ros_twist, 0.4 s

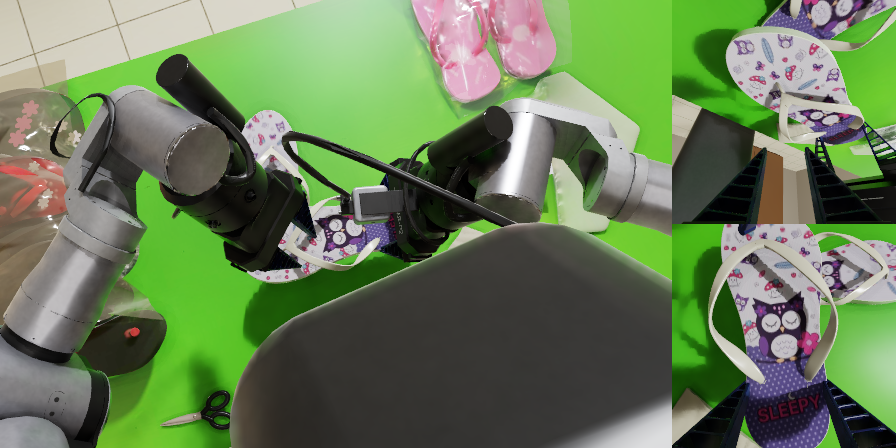R 276 -124 88, 14 48 -87, 96 -28 0, 69. L 275 -10 161, -33 -27 -90, 63 -77 0, 41. Camera 135 5 939, 19 -8 -98, -41 -91 0

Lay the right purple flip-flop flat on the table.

right_twist: {linear: {x: 0.000, y: 0.000, z: 0.000}, angular: {x: 0.00, y: 0.00, z: 0.00}}
right_gripper: {position: 0.028}
left_twist: {linear: {x: -0.025, y: -0.011, z: -0.082}, angular: {x: -0.05, y: 0.00, z: 0.00}}
left_gripper: {position: 0.040}
